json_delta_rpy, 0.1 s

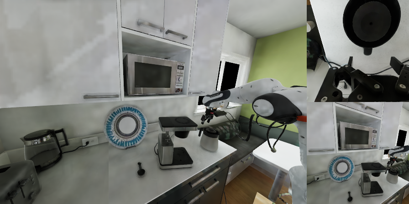R 572 -307 225, 22 -2 -98, 11 99 0, 87. Camera 130 605 618, 83 -52 -21, -53 -85 2

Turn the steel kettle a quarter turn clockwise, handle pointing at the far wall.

{"done": true}
